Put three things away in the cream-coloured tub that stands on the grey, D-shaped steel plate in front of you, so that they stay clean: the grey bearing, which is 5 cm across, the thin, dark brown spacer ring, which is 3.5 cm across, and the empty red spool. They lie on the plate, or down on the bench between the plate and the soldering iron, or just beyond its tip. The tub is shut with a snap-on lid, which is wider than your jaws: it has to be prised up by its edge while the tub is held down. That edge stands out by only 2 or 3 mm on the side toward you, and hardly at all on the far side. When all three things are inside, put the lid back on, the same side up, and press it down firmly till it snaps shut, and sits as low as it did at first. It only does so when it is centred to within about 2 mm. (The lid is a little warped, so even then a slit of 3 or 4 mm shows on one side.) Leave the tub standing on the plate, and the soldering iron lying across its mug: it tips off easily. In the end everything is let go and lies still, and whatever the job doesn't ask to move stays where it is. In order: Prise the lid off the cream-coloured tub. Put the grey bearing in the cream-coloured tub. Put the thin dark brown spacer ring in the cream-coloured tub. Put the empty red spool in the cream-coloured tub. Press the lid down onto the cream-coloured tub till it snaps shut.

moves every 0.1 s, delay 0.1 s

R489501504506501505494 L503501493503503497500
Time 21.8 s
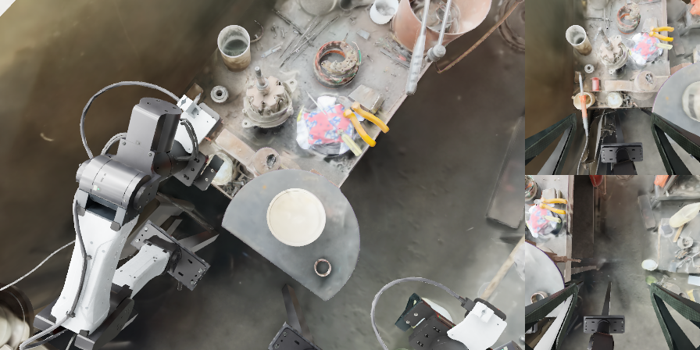C584 R582671203527590536581499442098 L472670284529588537579500439098

R479502507512502511494 L506502486505506494500
R470500511518503515491 L509500480508508491500
R465494514522503516494 L512496475510510488500
R463493515523504517491 L513496474509512487500
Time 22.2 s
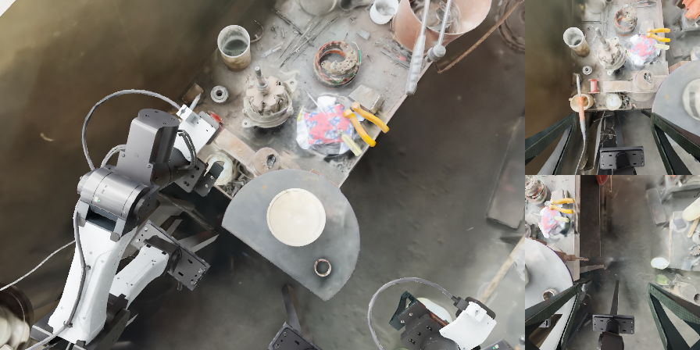C584 R577674205518589542580511441089 L473672281534585540577499437098

R462494515523504518494 L514498474508513488500
R462494515523504519491 L515499475508513488500
R461493515523503520494 L516500474508513488500
R460493515523503520491 L515499473508513488500
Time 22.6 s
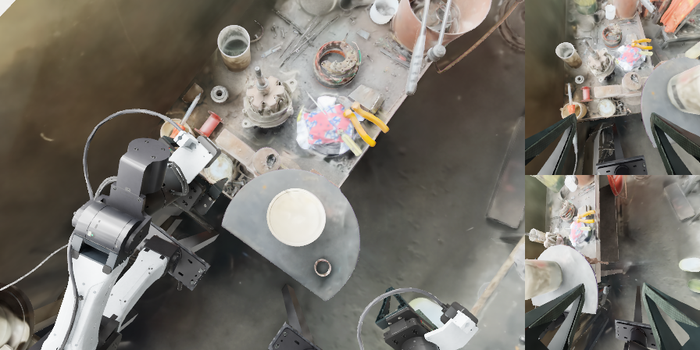C584 R568675208509580559573535441077 L476672274547576544571497429098

R458493515523502521494 L515499474508513488500
R457494514522502522491 L515499474508513489500
R458494513522502523493 L515500474508513489500
R458495512521501523491 L515500474508513489500
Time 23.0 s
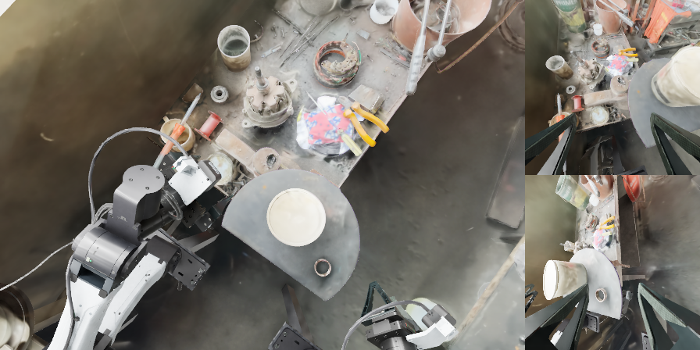C584 R558675213500565576564558449066 L479673267560566546563497422098

R458495511520501524494 L515501474508512489500
R458496510518501525491 L515501474508512488500
R459497509517502525494 L515503475507511489500
R461499507516503526491 L516504475506511489500
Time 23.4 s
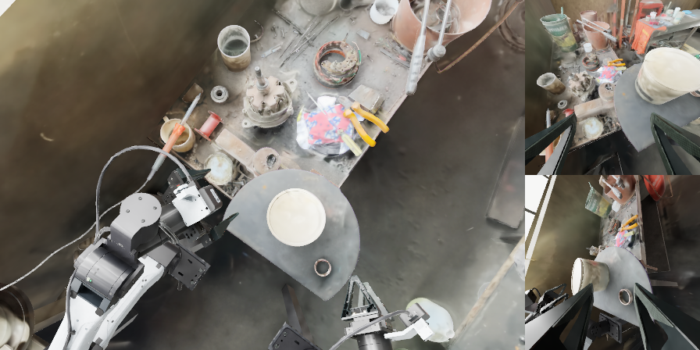C584 R546674218491544589552578466054 L483674260572553545553501415098

R466501506515504526493 L516504476506510489500
R471503507514506526491 L516507478506508489500
R474503507513507525494 L515508480507506489500
R479504508511508524491 L515510483506504490500
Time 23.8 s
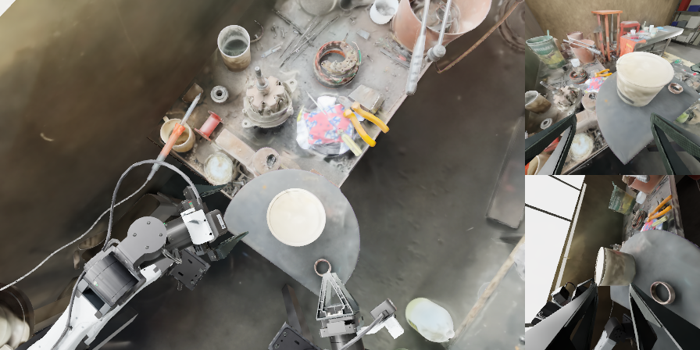C584 R532673221481520596536592488043 L490676251584539537539503408098

R487503507510510521494 L513510489505502492500
R493502506508510518500 L510509494504499494500
R501500503505510512500 L505505499502497496500
R502499503505509510494 L503502499502497496500
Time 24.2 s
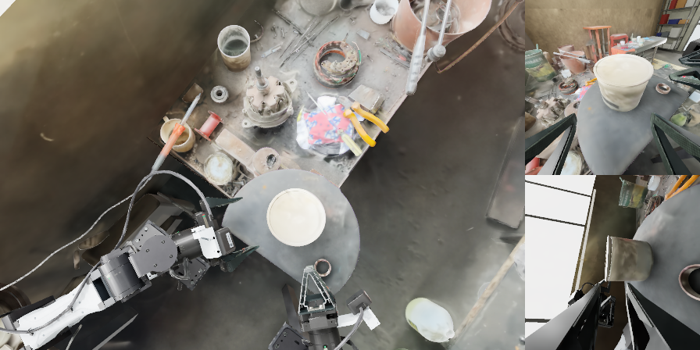C584 R524675223481506598518598498036 L496679245590530532532506406098

R500495502506507508494 L504500500503498495500
R498497502506505507500 L504501498503500495500
R498498502505505506500 L504502497503500496500
R497499502505504506500 L504501496503500496500
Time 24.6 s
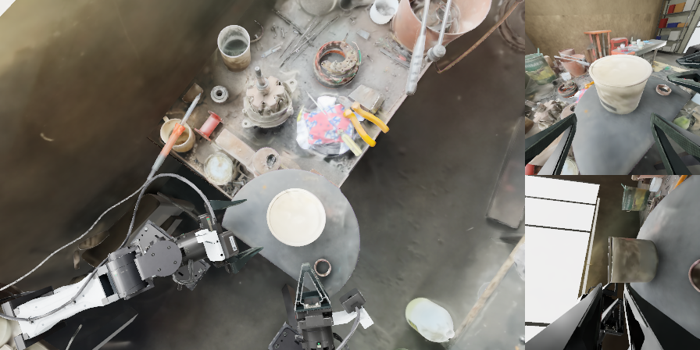C584 R522675224485499599511599503030 L498681245591526533532507406098

R496500503504503506500 L505501496503500496500
R497500503504503506500 L504501498502500496500
R499500502502503504500 L502500499501499497500
R501500500501503502500
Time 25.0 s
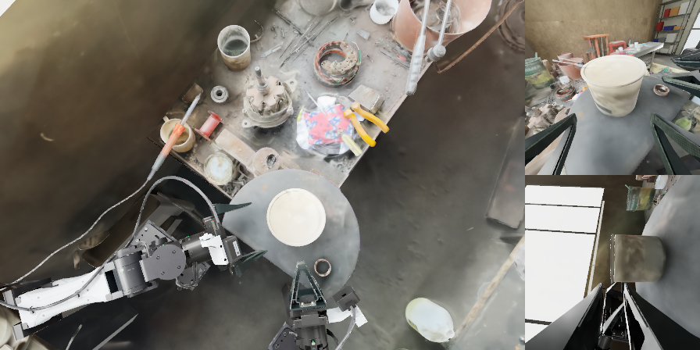C584 R520675225487493599506600508030 L500682243592523532531509405098

L499496500
L499496501501499497500
R500498499 L499496500
R499497499 L499498500
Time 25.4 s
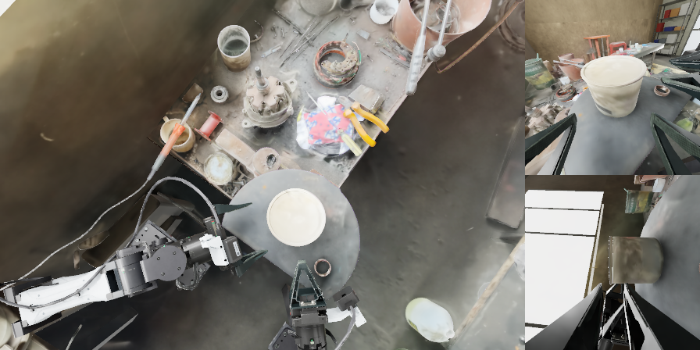C584 R521675225489493599505600508030 L500682243592522533532509406098

R499497499
R499498500
R500498500
hold
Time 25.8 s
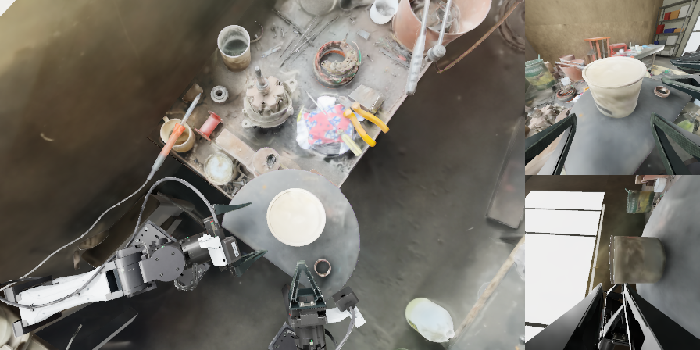C584 R521675225489492599505599509030 L500682243592520533532509406098

hold
hold
R501500503 L512502503
R501499506 L522505505
R501500507 L522511506499500503500
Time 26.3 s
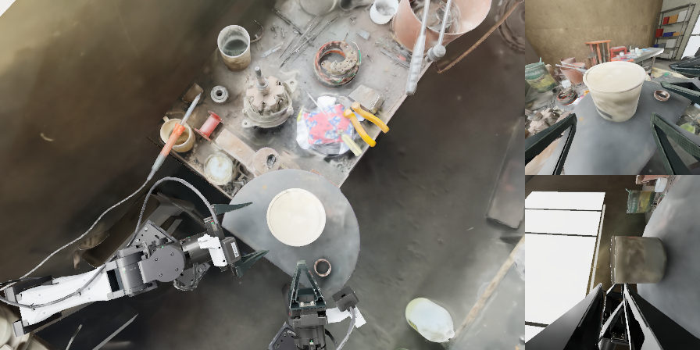C584 R520674226489492599505599509030 L502680243593516533532509406098

R502499507 L520517506498500505500
R501496505 L517510505499500503500
R500495505 L516509505
R500494504 L514510504499500503500
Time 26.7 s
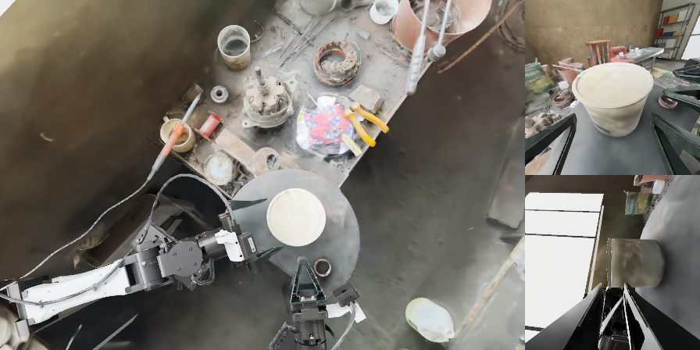C584 R521676228490493599505600507030 L508682245593518533532509406098

R500493504 L511508503
R500492504 L510507502
R500491505 L509505502
R501490505 L510504503
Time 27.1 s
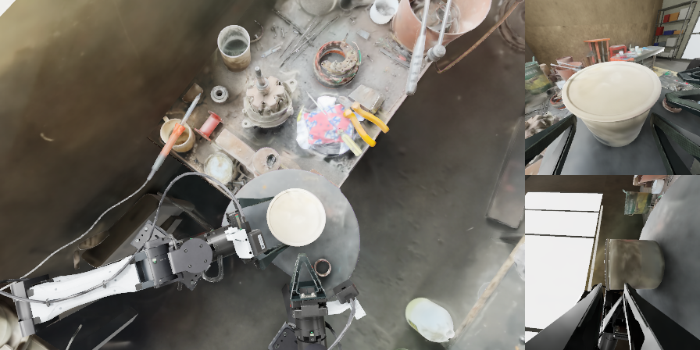C584 R521676229490494599505600507030 L512683246593519533532509406098

R501489505 L510503503
R500487504503498501500 L507502503
R499486502503498501500 L504499502
R499486501503498501500 L503497501
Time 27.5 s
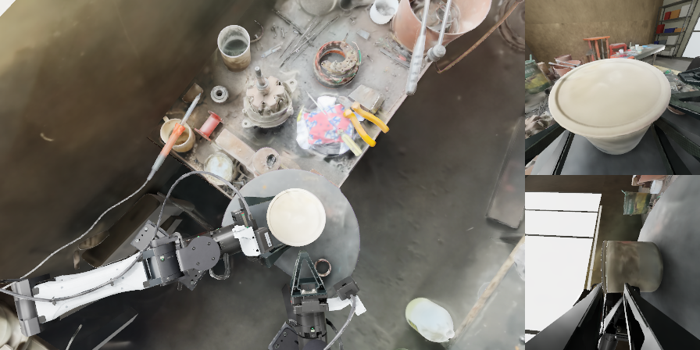C584 R522677230490494599505600506030 L514685247592521533531509406098

R500486500503499500500 L502496501
R500486500503499500500 L502497501
R500486500503499500500 L502497501
R500487500503499500500 L502496501
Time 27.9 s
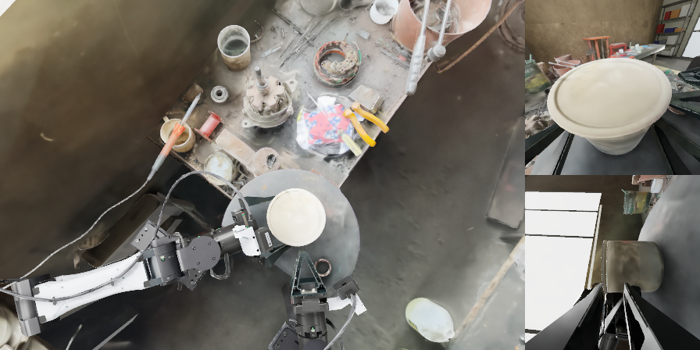C584 R522676230490494599504600507030 L514685247592521533531509405098

R500491500 L502495501
R500496500 L501494501
R500498500 L501493500
L501493499
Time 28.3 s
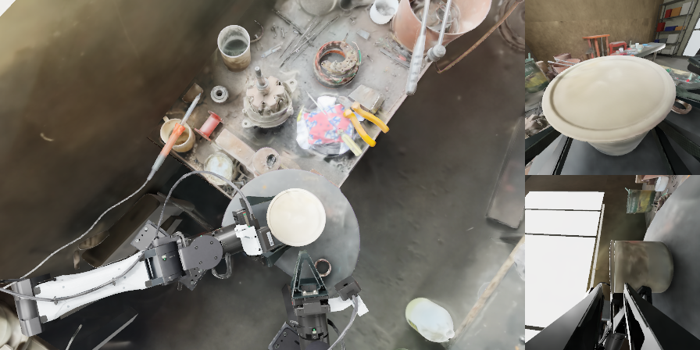C584 R522674230489492599504600509030 L515686247592522533531509405098

L500495499
L500497500
L500497500
L500498500
L500498500
L500498500
L500498500
L500498500
L500498500
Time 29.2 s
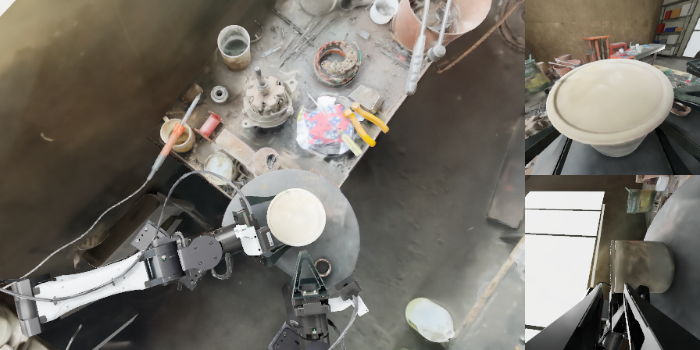C584 R522674230489492599504600509030 L515685247592521533532509406098

hold
hold
L500499500500500500494
L500499500500500500494
L500499500500500500495
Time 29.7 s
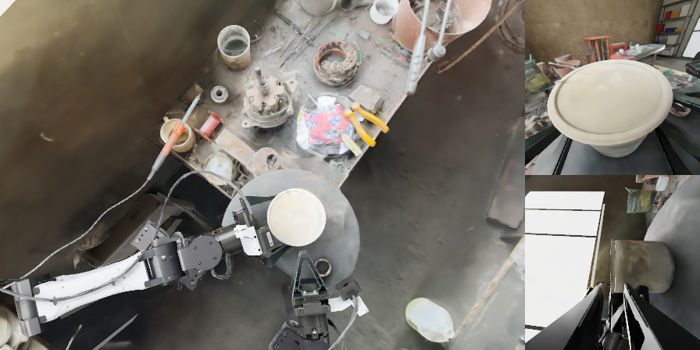C584 R522674230489492599504600509030 L515685247592521533532509406098

L500500500500500500505
hold
L500500500500500500490
hold
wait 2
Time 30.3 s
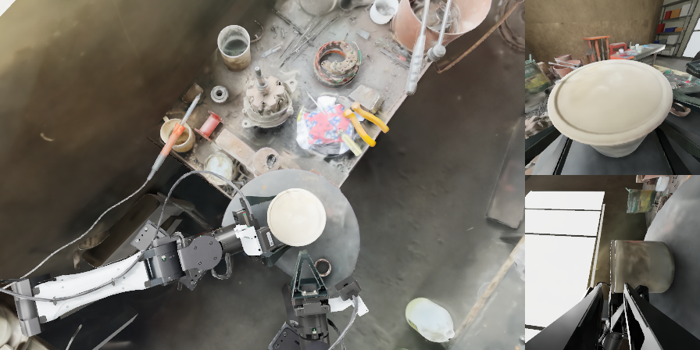C584 R522674230489492599504600509030 L515685247592521533532509406098

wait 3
R499499503 L499508500499500502490
R498499505 L499516500499500504490
R498500507 L498523500498500506490
R497501506 L497527500498499507490
R497501505 L497531500498499508490
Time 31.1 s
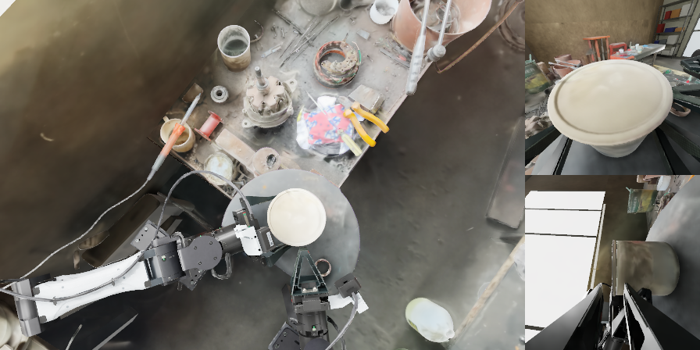C584 R521673232489491599504599509030 L515685247592521533532509406098

R498500503 L497531500498499509490
R498500502 L497534501497499509490
R498500502 L496537501497499510490
R498500502 L496540501497499511490
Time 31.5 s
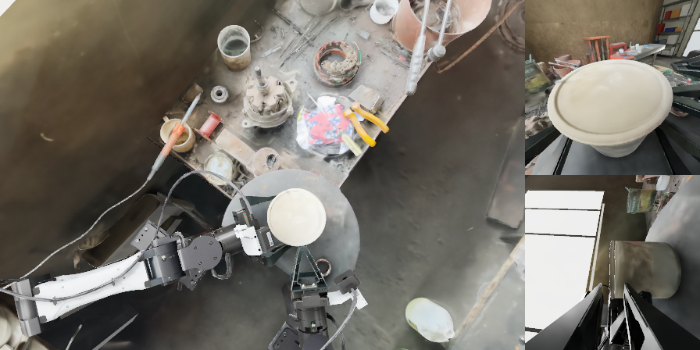C584 R521674234489492599505600508030 L515685247592521533532509406098

R498500502 L496543500496499512490
R498499502 L496546500496499513490
R498498502 L496547500496499513490
R498497501 L496547501496499513490
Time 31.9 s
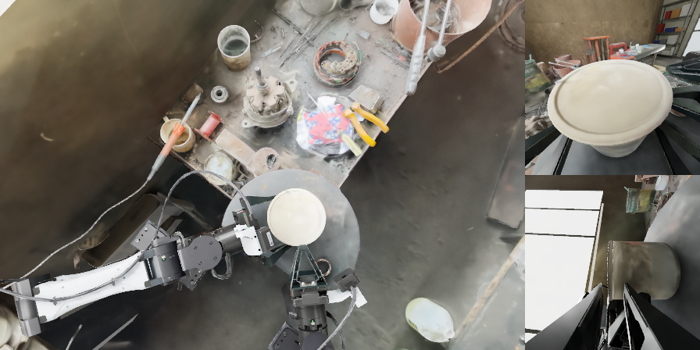C584 R521674234489493599505600508030 L515685247592521533532509406098

R498496501 L495547501496499513490
R498496500 L496547500496500513490
R498496500 L496547499496500513490
R498496500 L496547499496500513490
R498497500 L495546499496500513490
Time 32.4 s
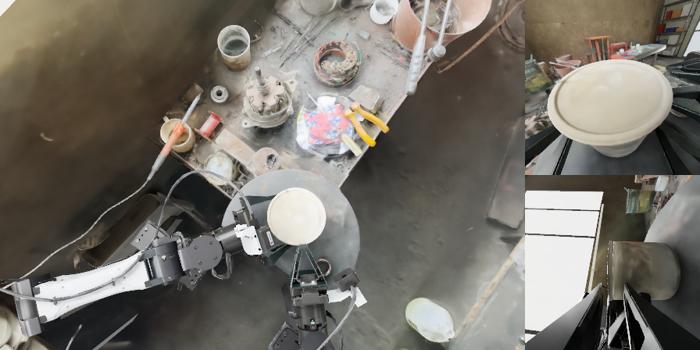C584 R521674235490493599505600508030 L515685247592521533532509406098

R498498500 L495546499496500513490
R498499500 L496546499496500512490
R498499500 L496545499496500512490
L496546498496501513490
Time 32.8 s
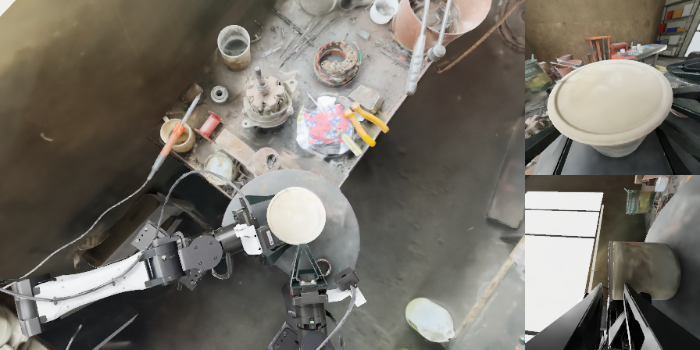C584 R521674235490493599505600508030 L515685248592521534533509406098

L496546498496501513490
L496546498496501513490
L496545498496501513490
R500501500500500500490 L496546498496501513490
R499501500500500500490 L496545498496501512490
R500502500499500500487 L496545498496501512490
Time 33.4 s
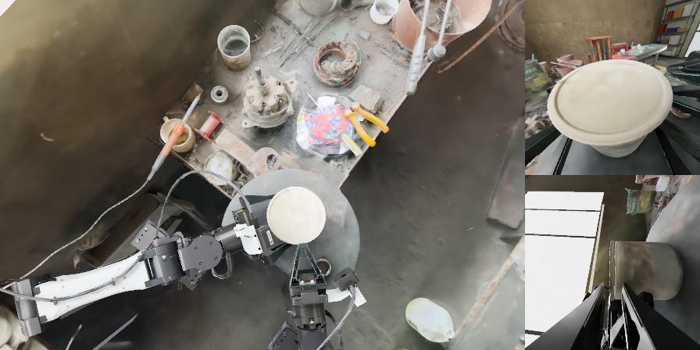C584 R521674235490492599505600508023 L515685248592521534533509406098

R500503501499500500491 L496546498496501513490
R501503501499500500490 L496546498496501513490
R501504501499500500494 L496546498496501513490
R501503501499500500493 L496546497496501513490
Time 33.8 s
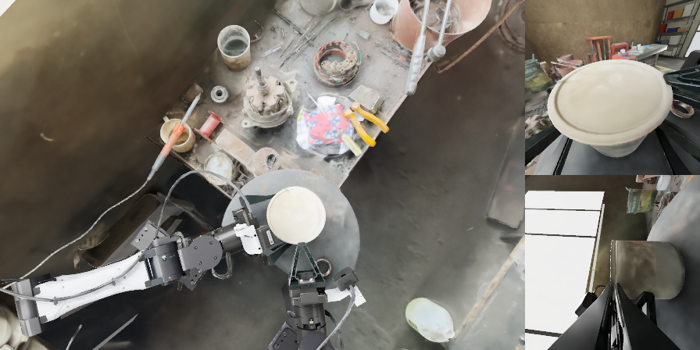C584 R520673235489492599505600508006 L515685248592521534533509406098

R501503501 L496546497496501513490
R500503501 L496545497496501512490
R500503500 L496545498496501512490
R500502500 L496546498496501513490
R500502500 L496546497496501513490
R499502500 L496546497496501513490
R499502500 L496545497496501513490
R500502500 L496545498496501512490
R500502500 L496544498497501512490
L496546497496501513490
R499502500 L496546497496501513490
R499502500 L496546497496501513490
R500499499 L496545498496501512490
R500497498 L496545498496501512490
R500495497 L496546497496501513490
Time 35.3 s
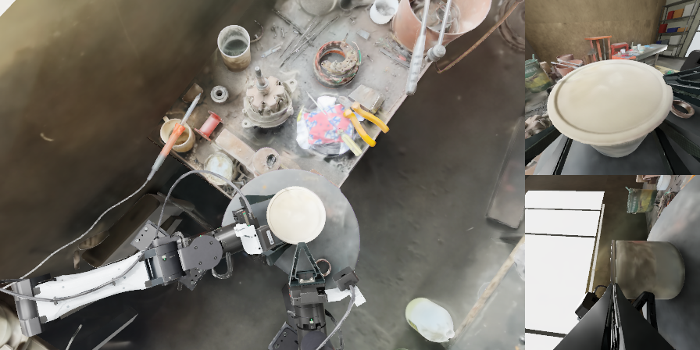C584 R520673235489492599505600508003 L515685248592521534533509406098

R500493496 L496546497496501513490
R500489495 L496546497496501513490
R500486495 L496545497496501512490
R501479496503501501500 L496545498496501512490
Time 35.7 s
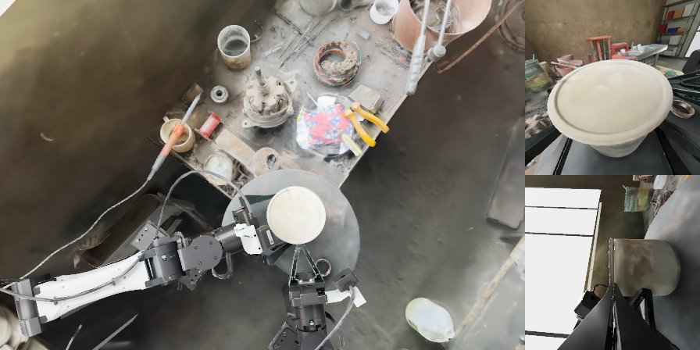C584 R520674234488496599505600505000 L515685248592521535533509406098

R502474495504501501500 L496546498496501513490
R502474495504502501500 L496546497496501513490
R502475495504502501500 L496546497496501513490
R502476495504502501500 L496545497496501512490
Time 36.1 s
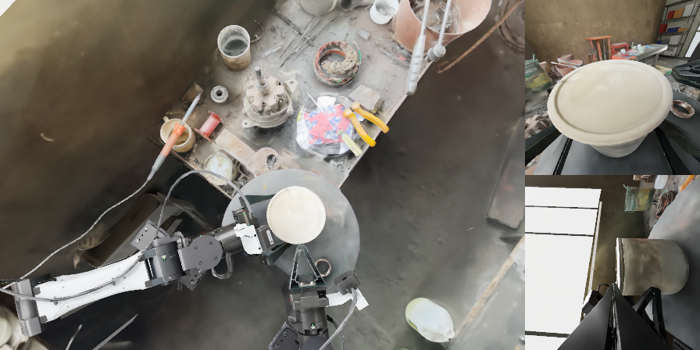C584 R520670234488496599505600504000 L515685248592521535533509406098

R502476495504502501500 L496545497496501512490
R502476495504502501500 L496546497496501513490
R502476495503502501500 L496546497496501513490
R502480495503502501500 L496546498496501513490
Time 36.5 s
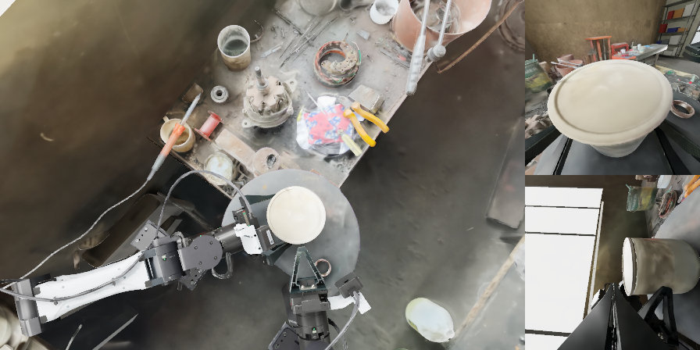C584 R520666233487496599505600505000 L515685248592521535533509406098

R502483495504502501500 L496545498496501513490
R502487496504502501500 L496545497496501513490
R502489497503502500500 L496545497496501512490
R502490497503502500500 L496544497496501512490
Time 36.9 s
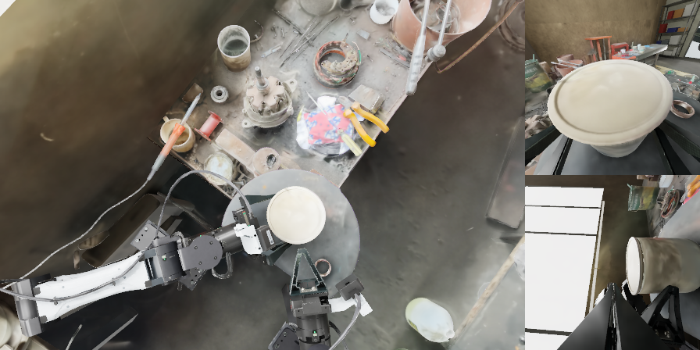C584 R520664233487495599505600505000 L515685248592521535533509406098

R502489497503502501500 L496545497496501512490
R503491498503502500500 L496546497496501513490
R503493499 L496546497496501513490
R503497499 L496546497496501513490
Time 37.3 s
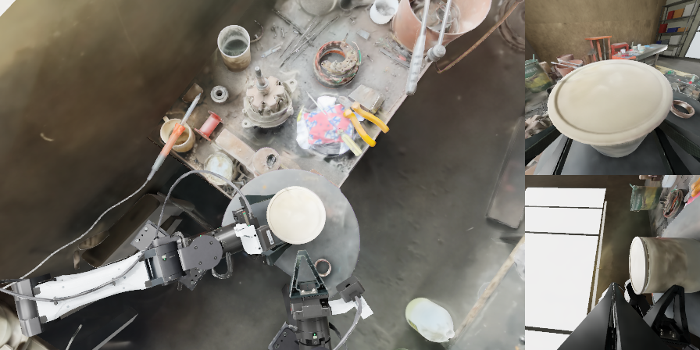C584 R520662232488494599504600507000 L515685248592521535533509406098

R502498500 L496545498496501512490
R501498500 L496545498496501512490
L496546497496501513490
L496546497496501513490
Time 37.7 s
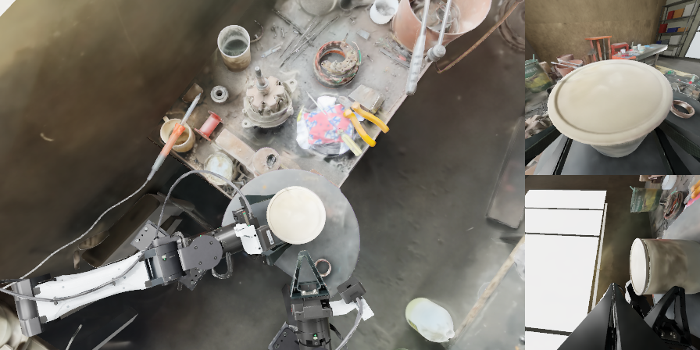C584 R520662232489493599504600508000 L515685248592521535533509406098

R501508499500500500527 L496546497496501513490
R501518498500500500527 L496545497496501513490
R502529499499500500519 L496545497496501512490
R502541501495500499500 L496544498497501512490
R500537503494500499500 L496545498496501513490
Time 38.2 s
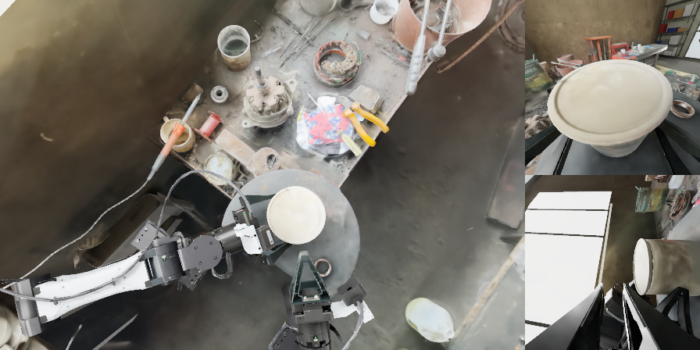C584 R520662231489488599504599512028 L515685248592521535533509406098

R500532503495500499500 L496546497496501513490
R501529503496500499500 L496545497496501512490
R501532503495500499500 L496545497496501512490
R501531503495500499500 L496546497496501513490
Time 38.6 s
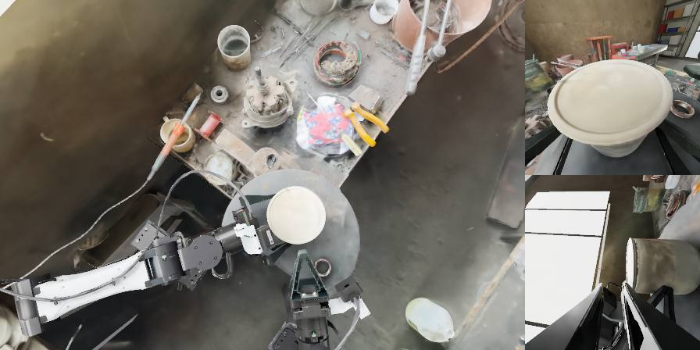C584 R520666231489488599504599512029 L515685248592521535533509406098

R501526504495500499500 L496546497496501513490
R501522506495500499500 L496546497496501513490
R500521507495500499500 L496545498496501513490
R500520508495500499500 L496545498496501512490
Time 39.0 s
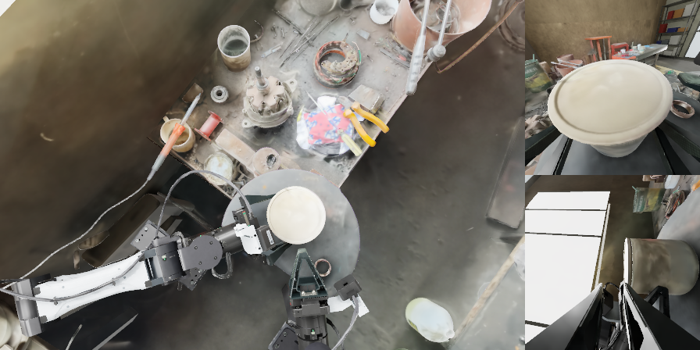C584 R520668232489488599504599513029 L515685248592521535533509406098

R501518508496500499500 L496544497497501512490
R500517507496500499500 L496546497496501513490
R501516505496500499500 L496546497496501513490
R501515503496500499500 L496546498496501513490
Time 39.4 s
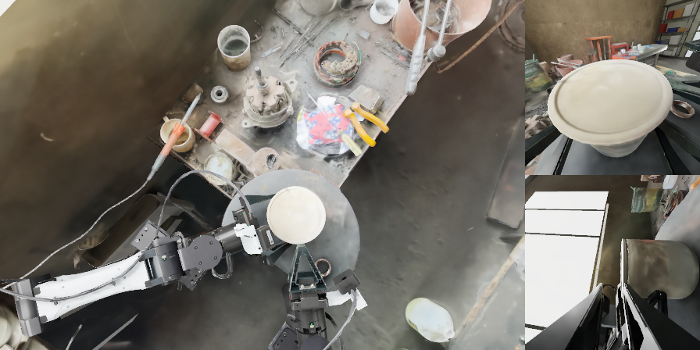C584 R520670234489489599504599511029 L515685248592521535534509406098

R501513502497500500500 L496545497496501512490
R501513501497500500500 L496545497496501512490
R501513501497500500500 L496546497496501513490
R501514501496499499500 L496546497496501513490
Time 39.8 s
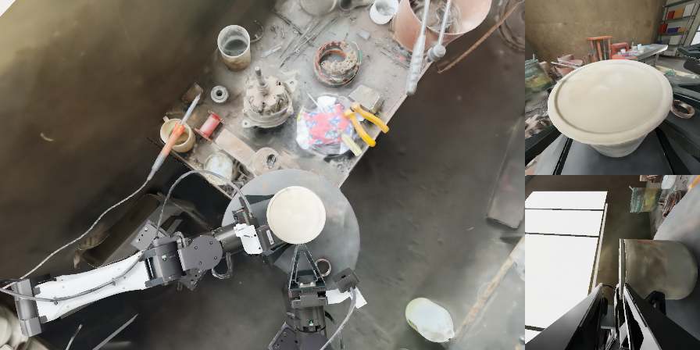C584 R520670235489490599504599511029 L515685248591521535534509406098

R501514501496500499500 L496546497496501513490
R500513501497499500500 L496545497496501513490
R500513501497500500500 L496545498496501512490
R500511501497500500500 L496544498497501512490
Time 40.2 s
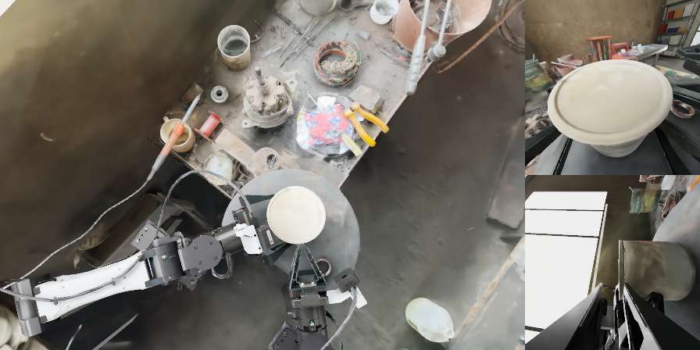C584 R521672235489491599504599510029 L515685248591521535534509406098

L496545497496501513490
R499497499 L496546497496501513490
R499497500 L496545497496501512490
R499497500500499500492 L496545497496501512490
R499496501500499500492 L496546497496501513490
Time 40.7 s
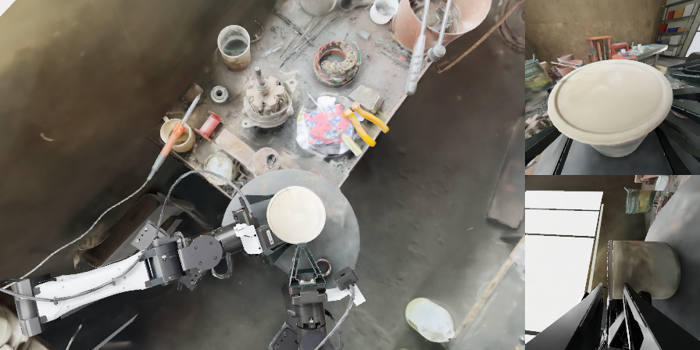C584 R521674235490493599505600507027 L515685248591521535534509406098

R499495501501499500488 L496546497496501513490
R500493501502500501491 L496546497496501513490
R500493502501500501491 L496545498496501513490
R500495502501500500495 L496545498496501512490
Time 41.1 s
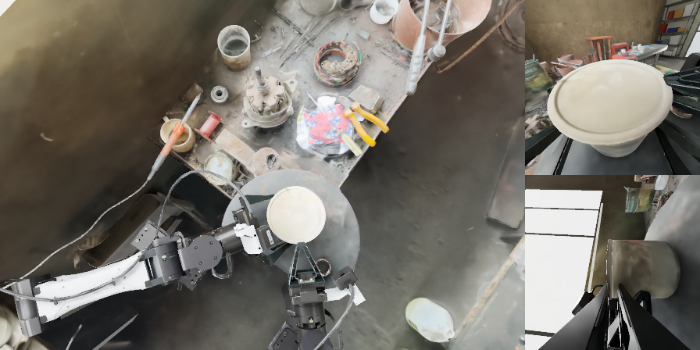C584 R520674235489493599505600507012 L515685248591521535534509406098

R500496503 L496544497496501512490
R500496503 L496546497496501513490
R500495502 L496546497496501513490
R500494502 L496545497496501512490
R500494502501500500492 L496545497496501512490
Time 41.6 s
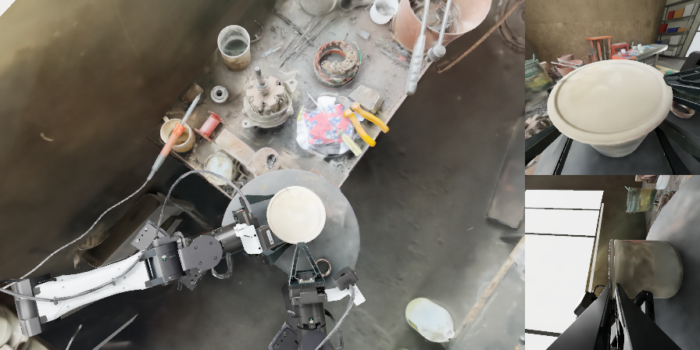C584 R520674235489493599505600508008 L515685248591521535534509406098

R500494502501500500492 L496546497496501513490
R500496502 L496546497496501513490
R500496501 L496546497496501513490
R500496501 L496545497496501513490
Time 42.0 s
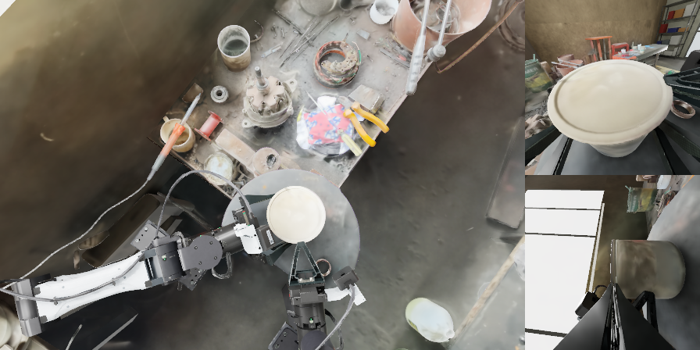C584 R520673235489492599505600508003 L515685248591521535534509406098

R501496501 L496545497496501512490
R501496501 L496544497497501512490
R501496501 L496545497496502513490
R501496500 L496546497496502513490
R501497500 L497545496496502512490
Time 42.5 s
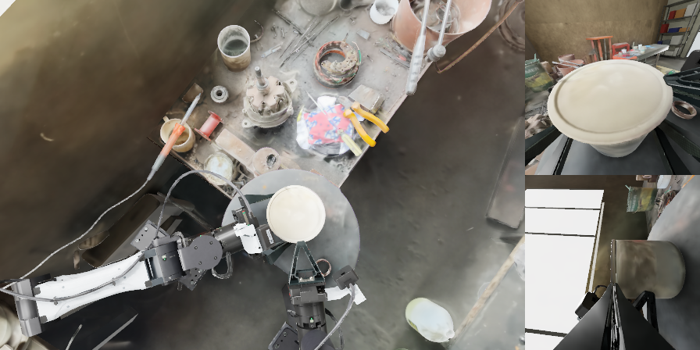C584 R520673236488493599505600508003 L514684248591521536535509407098

R501496500 L497545495496502512490
R501497500 L497546495496502513490
R501497500 L496546496496502513490
R501497500 L496546497496502513490
R501497500 L496545496496502513490
R500497500 L497545495496502512490
R500494499 L497544495496502512490
R499491498 L497546496496502513490
R499488497 L496546496496502513490
R499487498 L497545495496503513490
R499483497 L497545495497503513490
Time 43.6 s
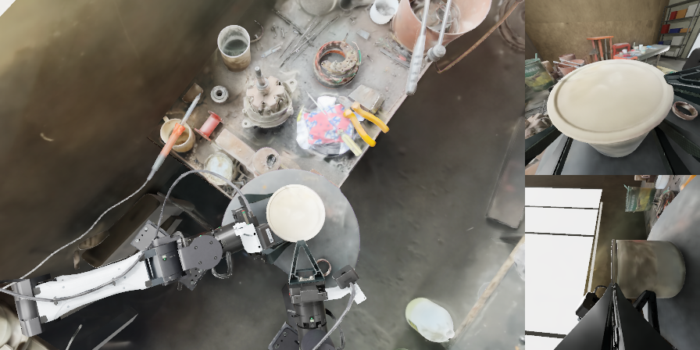C584 R520673236488495599505600506002 L514684249591520536535508407098

R499480496503500501499 L497545495497503513490
R500476495504501501499 L497545494497503513490
R500473494505501501499 L497545494497503513490
R500470493506501502499 L497545495498503513490
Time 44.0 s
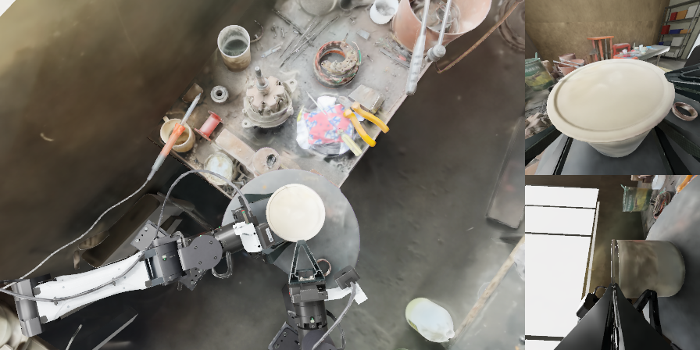C584 R520672236488499599506600502002 L514684249591520536536507407098

R500466493507501502499 L497545495498503513490
R500463492508501502499 L497545495498503513490
R500460491509501502499 L497546495497503513490
R498484493503500501500 L496546495496503513490
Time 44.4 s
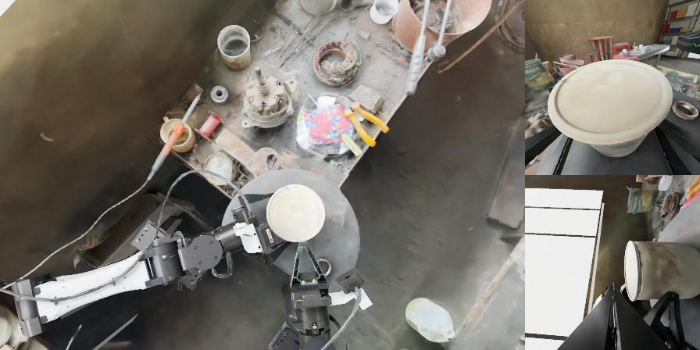C584 R521662235489494599505600507000 L514684249591520536535509407098

R497502497 L496546495496503513490
R500500500500500500500 L497545494496503513490
R500500500 L497545494496503512490
L497544494496503512490
